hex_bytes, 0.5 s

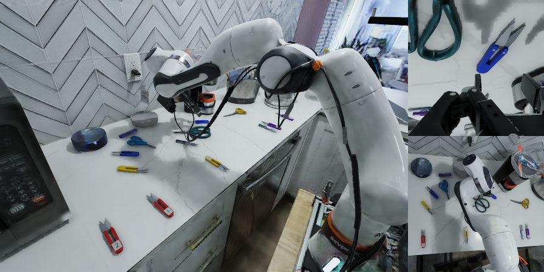R -13 419 875, 51 81 29, -51 1 86, 52. Camera 478, 3 53 85, 100 -5 0

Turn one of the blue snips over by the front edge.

8BE7FC8CE7F76537FD694
